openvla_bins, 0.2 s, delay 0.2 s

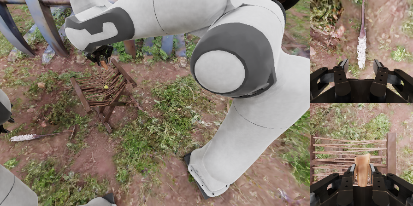R -270 -213 652, -17 41 90, 79 -48 37, 25. L -774 120 667, -21 56 80, 12 83 -55, 50. Camera 802, 0 -55 -83

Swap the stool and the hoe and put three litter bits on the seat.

119 137 135 128 127 127 0 128 128 128 128 128 128 150
